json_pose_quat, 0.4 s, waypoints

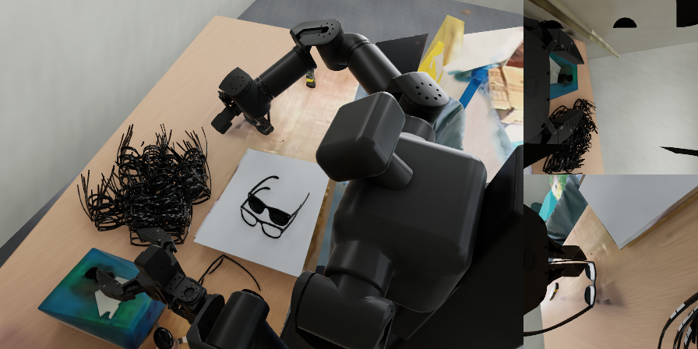R 436 -426 81, -26 -44 -86, 89 -45 -4, 7. L 483 245 260, 96 -11 -25, -12 -99 -2, 108. Camera 27 476 1008, 27 -58 -77, -90 -43 1
{"right": {"position": [0.436, -0.426, 0.081], "rotation": [0.123, 0.818, 0.510, -0.237], "gripper": 0.007}, "left": {"position": [0.483, 0.245, 0.260], "rotation": [0.029, 0.789, -0.056, 0.611], "gripper": 0.108}}

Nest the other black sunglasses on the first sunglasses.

{"right": {"position": [0.388, -0.400, 0.137], "rotation": [-0.042, 0.801, 0.592, -0.077], "gripper": 0.000}}
